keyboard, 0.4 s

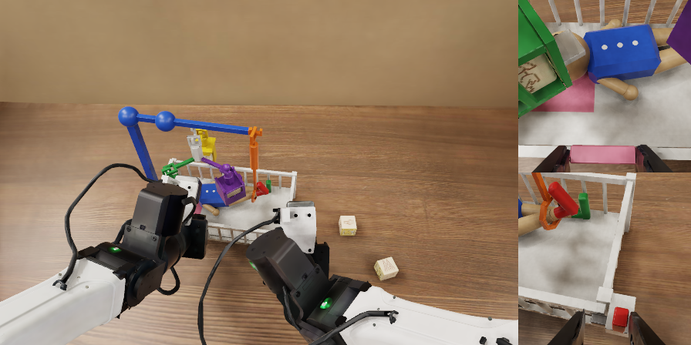R 32 595 307, -5 57 82, 100 3 4, 25. L -146 602 347, 11 69 71, 99 0 -15, 32. Camera 703, -3 80 61, 100 4 0

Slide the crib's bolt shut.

R> a4 r1 L> x2
